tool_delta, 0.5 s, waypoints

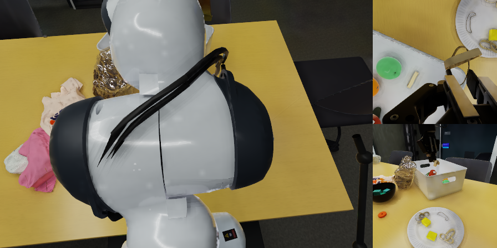R 3 577 567, 23 97 -3, -1 -3 -100, 25. Camera 820, 0 88 47, 100 0 0

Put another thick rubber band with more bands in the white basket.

R403370577492497489475
